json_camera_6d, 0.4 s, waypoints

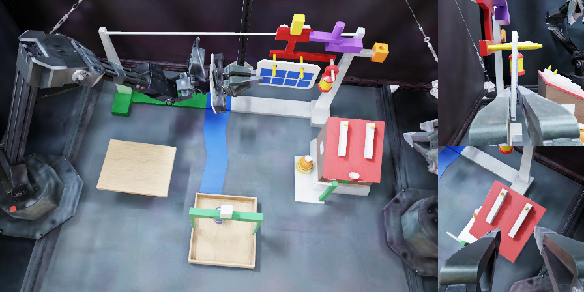R 361 -27 632, -37 -28 88, 87 -43 23, 33. L 91 -159 808, 96 -13 -24, 0 89 -46, 3. Camera 838, 2 -44 -90
{"right": {"position": [0.361, -0.027, 0.632], "rotation": [-0.315, -0.858, -0.405, 0.873, -0.430, 0.232], "gripper": 0.033}, "left": {"position": [0.091, -0.159, 0.808], "rotation": [-0.272, -0.441, -0.855, 0.001, 0.889, -0.458], "gripper": 0.003}}

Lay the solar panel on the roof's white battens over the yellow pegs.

{"right": {"position": [0.361, -0.027, 0.632], "rotation": [-0.315, -0.858, -0.405, 0.873, -0.430, 0.232], "gripper": 0.035}, "left": {"position": [0.088, -0.147, 0.804], "rotation": [-0.265, -0.440, -0.858, 0.005, 0.889, -0.457], "gripper": 0.000}}
